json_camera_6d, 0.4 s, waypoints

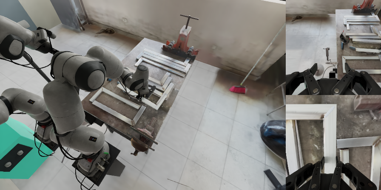R -10 28 1076, -2 57 82, -56 67 -49, 39. L -549 -268 862, 25 13 96, 87 40 -28, 89. Camera 971, 0 -56 -83
{"right": {"position": [-0.010, 0.028, 1.076], "rotation": [0.830, 0.467, -0.306, -0.558, 0.672, -0.487], "gripper": 0.039}, "left": {"position": [-0.549, -0.268, 0.862], "rotation": [0.421, -0.907, 0.008, 0.871, 0.402, -0.282], "gripper": 0.089}}

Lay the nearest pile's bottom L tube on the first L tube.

{"right": {"position": [-0.152, 0.097, 1.022], "rotation": [0.857, 0.422, -0.296, -0.515, 0.706, -0.486], "gripper": 0.030}, "left": {"position": [-0.549, -0.268, 0.862], "rotation": [0.421, -0.907, 0.008, 0.871, 0.402, -0.282], "gripper": 0.089}}
